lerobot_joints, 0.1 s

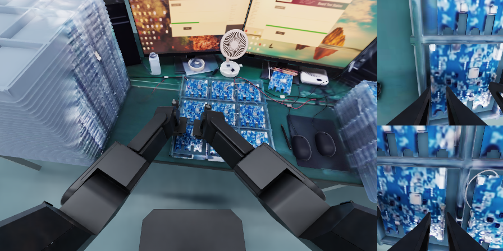R joints -24 0 39 -60 -33 -35 65, 543 -30 34, 11 15 -98, -7 -99 -16, 22. L joints 23 -4 -33 62 30 20 -69, 556 70 41, 10 -17 -98, -9 -98 16, 21. Torso joints 0. Base. Camera 216 25 677, 51 0 -86, 1 -100 0
{"right_j1.pos": -23.8, "right_j2.pos": -0.2, "right_j3.pos": 39.3, "right_j4.pos": -60.4, "right_j5.pos": -33.5, "right_j6.pos": -34.9, "right_j7.pos": 65.1, "right_grip.pos": 22, "left_j1.pos": 23.4, "left_j2.pos": -3.8, "left_j3.pos": -33.5, "left_j4.pos": 61.6, "left_j5.pos": 29.7, "left_j6.pos": 19.6, "left_j7.pos": -69.0, "left_grip.pos": 21, "t1.pos": 0.0, "forward.pos": 0.0, "left.pos": 0.0, "turn_left.pos": 0.0}

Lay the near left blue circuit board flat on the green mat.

{"right_j1.pos": -23.8, "right_j2.pos": -0.2, "right_j3.pos": 39.3, "right_j4.pos": -59.9, "right_j5.pos": -33.7, "right_j6.pos": -34.6, "right_j7.pos": 64.7, "right_grip.pos": 22, "left_j1.pos": 23.4, "left_j2.pos": -3.8, "left_j3.pos": -33.5, "left_j4.pos": 61.3, "left_j5.pos": 29.9, "left_j6.pos": 19.2, "left_j7.pos": -68.6, "left_grip.pos": 22, "t1.pos": 0.0, "forward.pos": -0.1, "left.pos": -0.2, "turn_left.pos": 0.0}
